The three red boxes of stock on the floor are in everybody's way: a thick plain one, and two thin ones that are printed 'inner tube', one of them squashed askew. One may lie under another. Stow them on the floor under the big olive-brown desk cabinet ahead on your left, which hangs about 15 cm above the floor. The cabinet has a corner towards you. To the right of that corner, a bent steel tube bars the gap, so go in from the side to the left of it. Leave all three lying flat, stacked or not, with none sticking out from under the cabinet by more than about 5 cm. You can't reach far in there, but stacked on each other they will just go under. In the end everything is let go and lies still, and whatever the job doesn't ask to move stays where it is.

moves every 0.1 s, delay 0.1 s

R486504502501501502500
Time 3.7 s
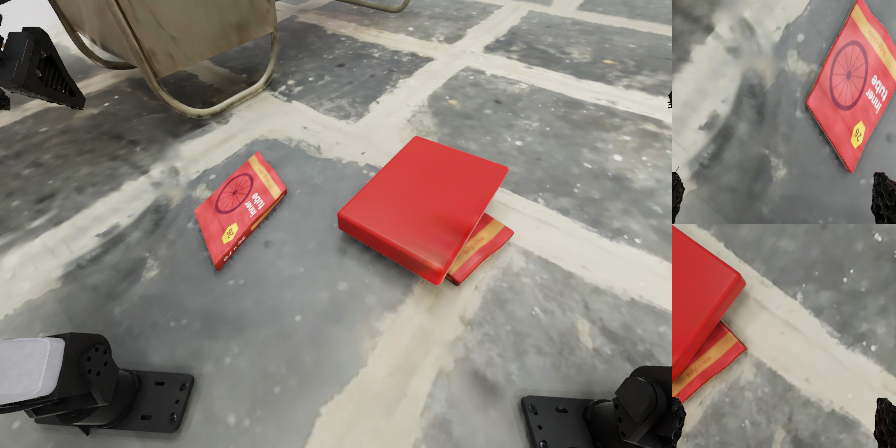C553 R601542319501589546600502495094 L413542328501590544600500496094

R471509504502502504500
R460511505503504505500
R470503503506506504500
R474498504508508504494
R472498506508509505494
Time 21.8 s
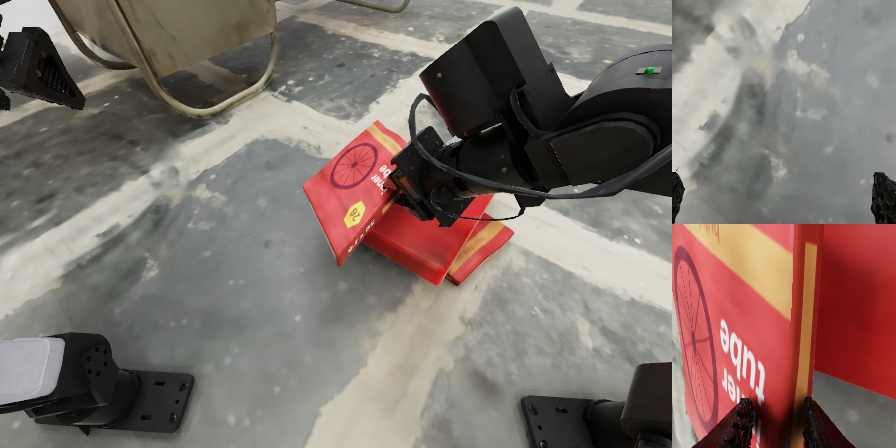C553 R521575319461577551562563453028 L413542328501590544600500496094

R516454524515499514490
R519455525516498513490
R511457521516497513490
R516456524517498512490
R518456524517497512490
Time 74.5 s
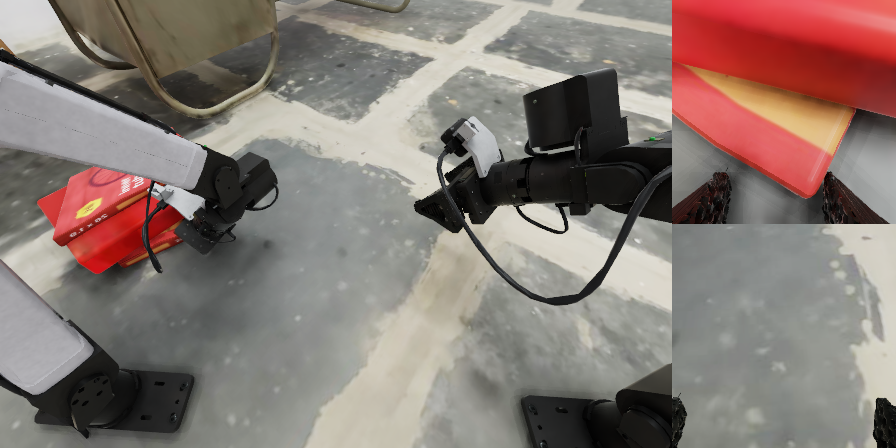C553 R539586329445567550569502573093 L428614331440575530544499590047

L485492511502505504500
L480491512502504505500
L475491512502504506500
L471490514503504507500
L468489516504505508500
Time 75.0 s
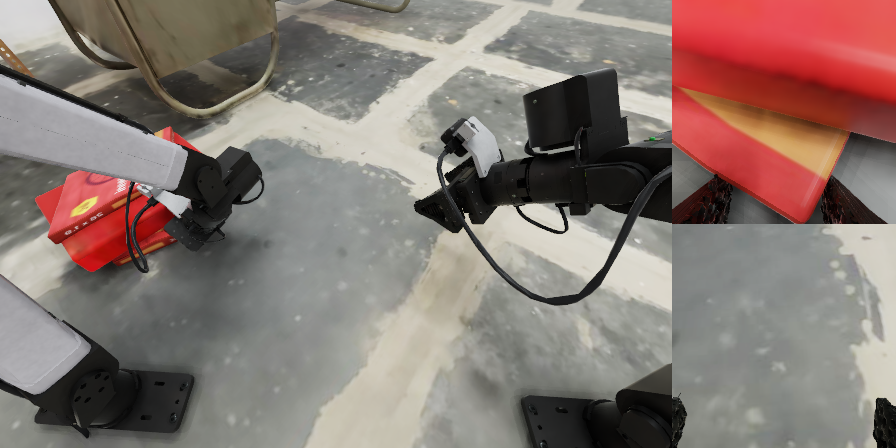C553 R539586329445567550569502573093 L422614333442575531546499589047

L465488518504506507500
L463488519504506507500
L461488520505508507500
L461488521505509506500
L461487522506511505500
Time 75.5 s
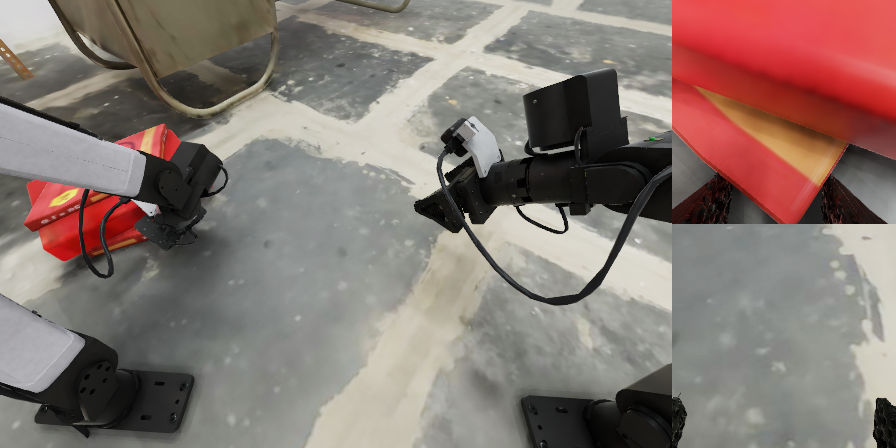C553 R539586329445567550569502573093 L407614334440573533549502587047

L461486524506512504500
L462485525507514504500
L463485526507515504500
L463484527508516505500
L465483528509517505500
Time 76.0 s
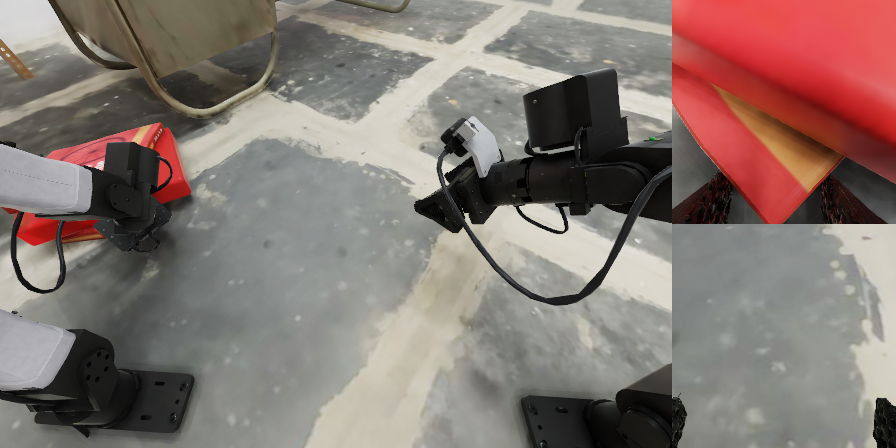C553 R539586329445567550569502573093 L391614335443573537557503582047

L476483527509515504500
L480482527509514504500
L482482527509514504500
L480482527510512504500
L481481527510511505500
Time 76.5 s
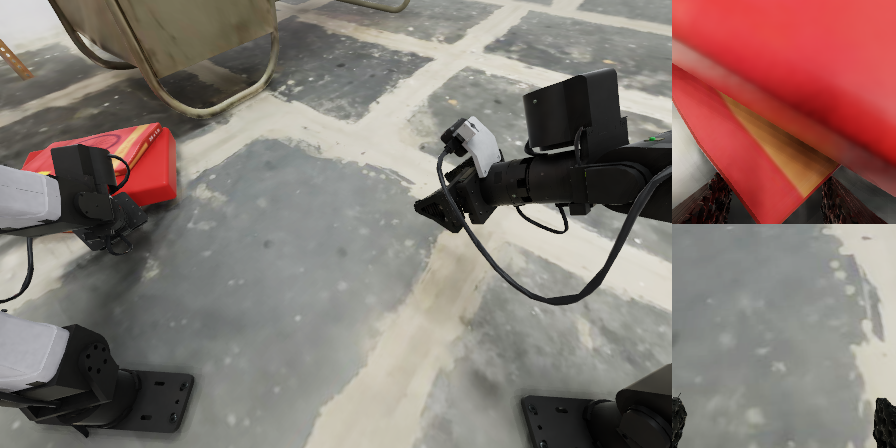C553 R539586329445567550569502573093 L381614336447573543565502576047

L488482527510509505500
L494486523508508504500
L498489521508508503500
L499491518507507502500
L500493516506507501500
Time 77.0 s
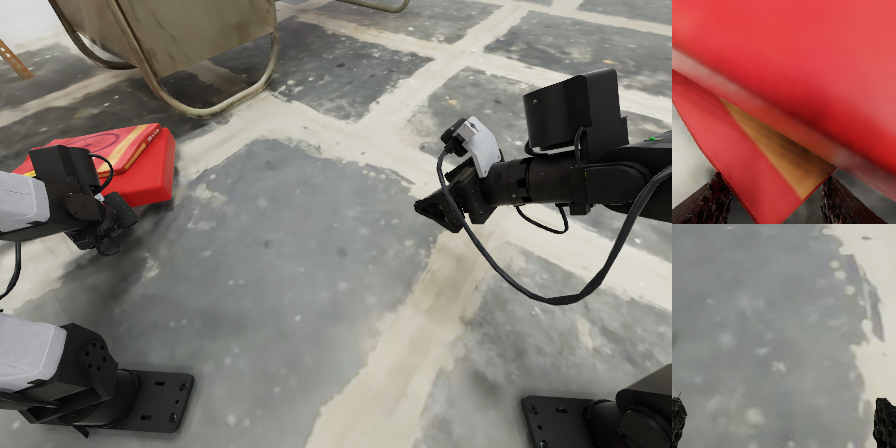C553 R539586329445567550569502573093 L379613337449573546569503573047

L501495514505507501500
L502496512505507500500
L503496513505507500500
L502495513505506500500
L502494514505505501500
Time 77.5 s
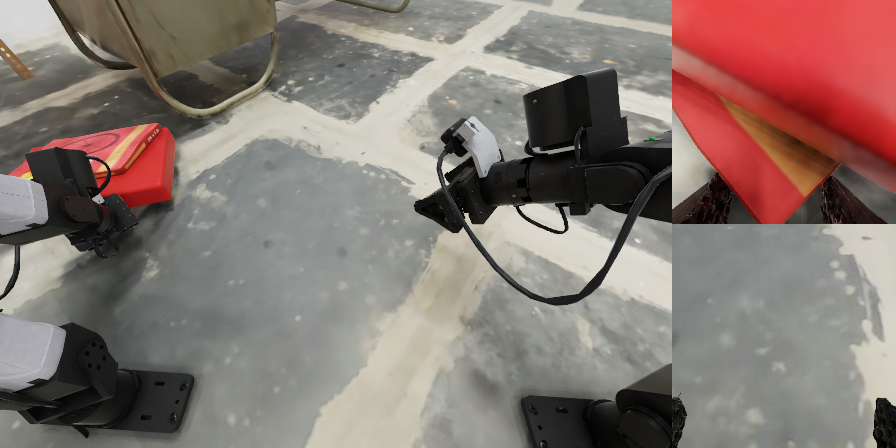C553 R539586329445567550569502573093 L379614336450573547570503571047

L502494514505505501500
L502494514505505501500
L502494513505505501500
L502494514505505501500
L502494514505505501500
L502494514505505501500
L502494514505505501500
L502494513505505501500
L502494513505505501500
L501494512505504501500
L501494512505503500500
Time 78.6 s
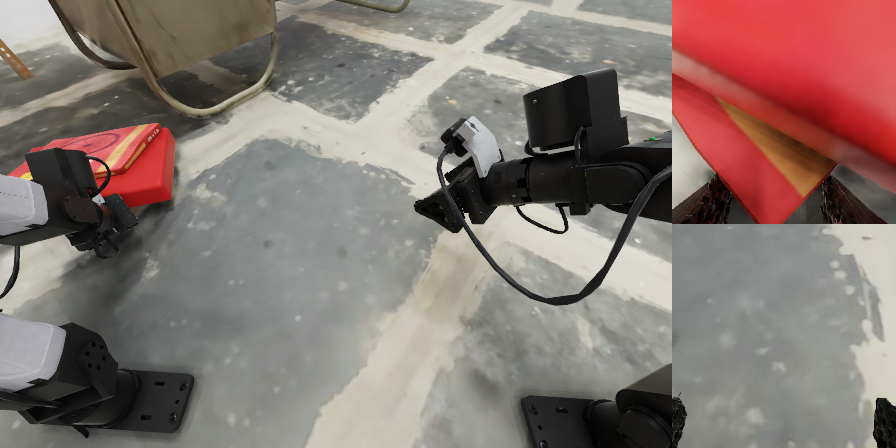C553 R539586329445567550569502573093 L379614336450573547571503570047

L501494512505503500500
L501494512505503500500
L501494512505503500500
L501494512505503500500
L501494512505503500500
L501494512505503500500
L501495511505502500500
L500495509504502501500
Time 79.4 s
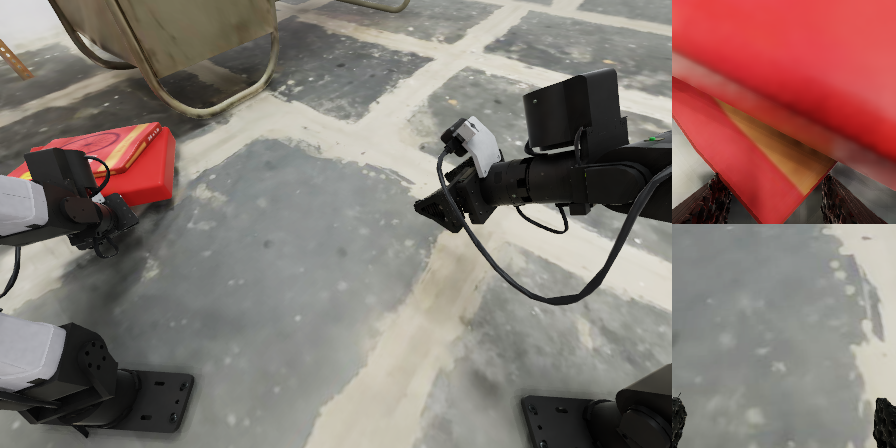C553 R539586329445567550569502573093 L380614338452572549573502569047

L500496507503501501500
L499496506
L499496505
L499496505
L499496505
L499496505
L499496505
L499496504
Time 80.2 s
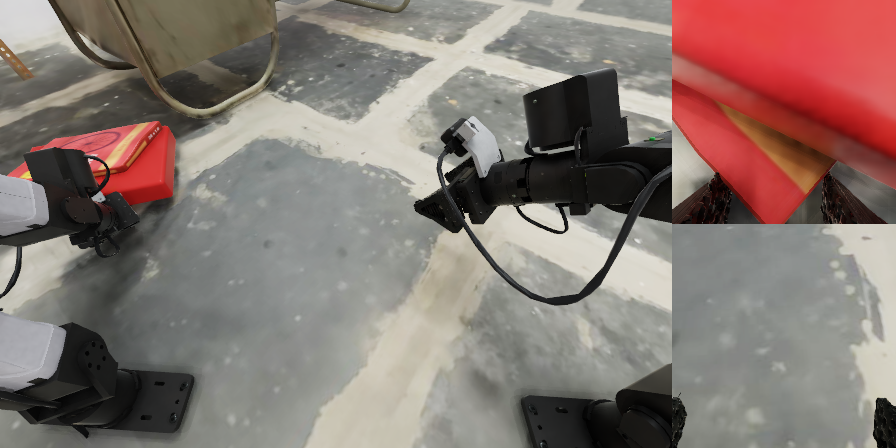C553 R539586329445567550569502573094 L380614338452572550573501568047

L499496504
L499496503
L499496503
L498497503
L498497503
L498497502
L499497502
